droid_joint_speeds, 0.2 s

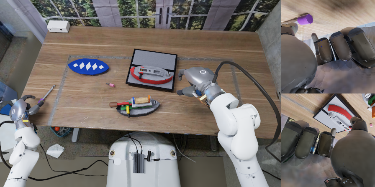R joints -70 -31 2 -154 -59 -17 63, 438 -167 252, 16 14 -98, -97 23 -12, 43, tips -71 -138 228, -70 -192 229, -31 -144 132, -12 -150 119, 3 -158 114. L joints 84 35 -13 -94 17 15 22, 469 568 35, 59 -10 -80, 36 92 14, 36, tips -69 142 222, -68 188 223, -29 146 128, -12 151 120, 5 160 111. Camera 121 -9 855, 42 1 -91, 0 -100 -2

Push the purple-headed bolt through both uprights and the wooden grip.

[0.00, 0.00, 0.00, 0.00, 0.00, 0.00, 0.00, 0.53, 0.000, 0.000, 0.000, 0.000, 0.000, 0.000, 0.000, 0.000, 0.000, 0.000, 0.000, 0.000, 0.000, 0.000, 0.000, -0.12, -0.03, 0.11, 0.22, 0.03, -0.12, 0.07, 0.64, 0.000, 0.000, 0.000, 0.000, 0.000, 0.000, 0.000, 0.000, 0.000, 0.000, 0.000, 0.000, 0.000, 0.000, 0.000]
